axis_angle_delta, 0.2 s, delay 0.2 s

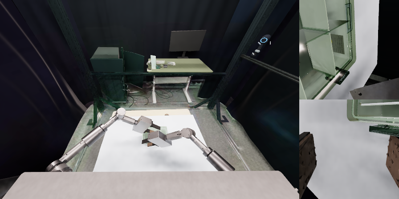R 414 27 70, 11 76 -64, 2 -64 -77, 49. L 503 -45 90, -6 -87 -48, -5 -48 87, 71. Base. Camera 79 2 773, 75 0 -66, 0 -100 0

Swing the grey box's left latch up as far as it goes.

right position: -1.2 -1.0 0.6; rotation: -0.17 -0.99 0.03 1.0; gripper: 5.0
left position: -0.3 0.2 0.0; rotation: 0.80 0.58 -0.17 0.9; gripper: 7.1
base: 0.0 0.0 0.0
